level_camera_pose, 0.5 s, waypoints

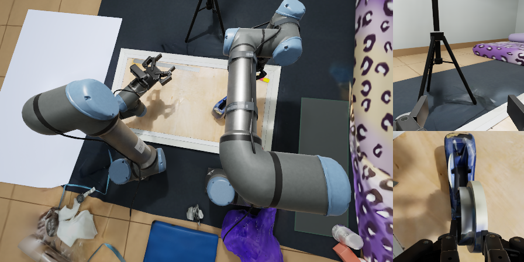R 167 732 343, -27 93 -26, -70 0 71, 25. L -194 686 425, 70 6 71, 71 0 -71, 87. Camera 943, -9 99 13, 100 9 0
R542683336473593474430500571025 L451672356570506571571500429087

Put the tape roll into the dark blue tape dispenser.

R528685320473593474430500571000 L451672356570507571571500430088
